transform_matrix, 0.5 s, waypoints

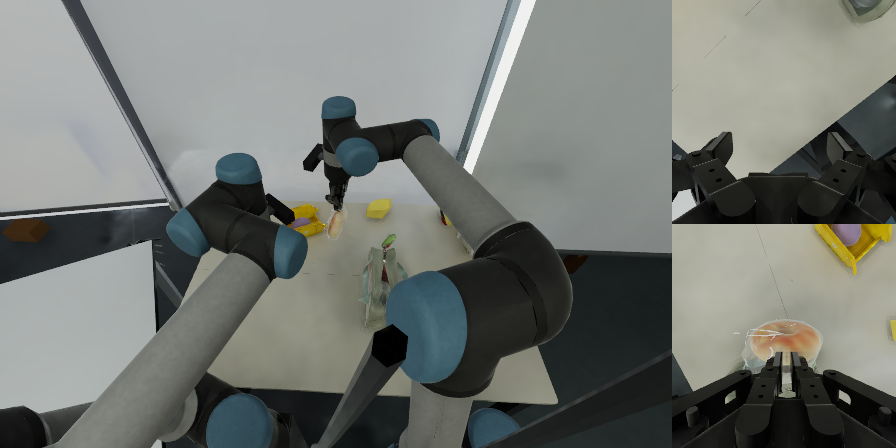R 536 80 370, -1 0 -100, 95 -33 -1, 8. L 330 254 355, -1 1 -100, -66 -75 1, 85. Camera -106 52 979, 68 4 -73, 5 -100 0
right matrix: 0.326 0.945 -0.006 0.536 0.945 -0.326 0.001 0.080 -0.001 -0.006 -1.000 0.370; gripper: 0.008
left matrix: 0.748 -0.663 -0.015 0.330 -0.663 -0.748 0.006 0.254 -0.015 0.005 -1.000 0.355; gripper: 0.085

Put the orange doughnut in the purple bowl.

right matrix: 0.358 0.934 0.002 0.530 0.934 -0.358 0.005 0.069 0.006 0.000 -1.000 0.387; gripper: 0.000
